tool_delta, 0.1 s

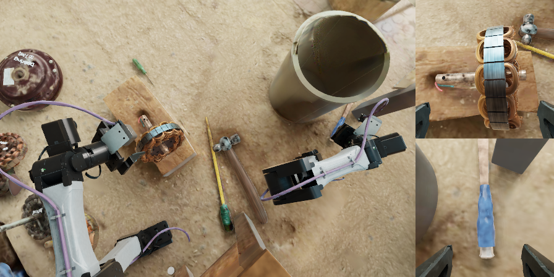R 495 853 154, 27 83 49, 84 5 -54, 57. L -218 693 102, 55 74 39, 60 -2 -80, 90. Camera 953, 0 99 16, 100 0 0

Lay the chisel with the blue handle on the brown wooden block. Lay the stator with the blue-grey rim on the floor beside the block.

R513504502498505495499
